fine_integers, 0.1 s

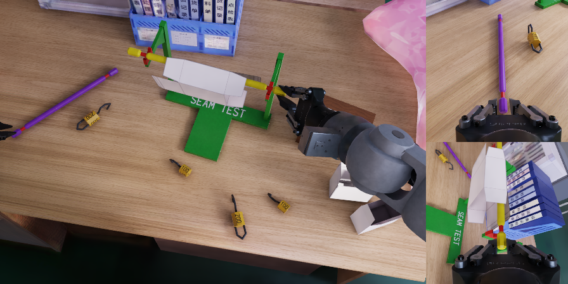R 562 -38 339, 62 53 -58, 70 -6 71, 15. L 475 615 35, 53 -45 -72, -64 -76 0, 22. Camera 92 -6 1163, 38 8 -92, 21 -98 0
56167,-3801,33895,17013,20411,13559,1499,47462,61453,3472,25335,-9252,10210,2155

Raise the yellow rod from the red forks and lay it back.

56866,-3752,33585,17098,20318,13525,0,47465,61438,3464,25331,-9267,10206,2196
